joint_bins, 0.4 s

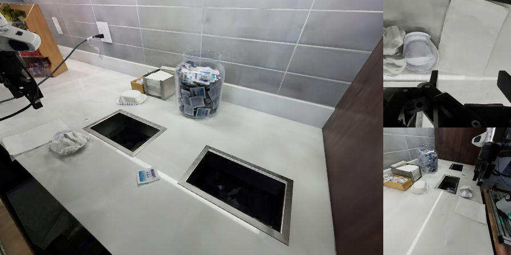R joints 3 -38 6 -164 21 127 -16, 315 97 156, 0 23 -97, -19 96 23, 78. Camera 236 -565 400, 67 43 -61, 56 -83 3

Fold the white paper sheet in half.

140 155 131 141 117 141 91 203
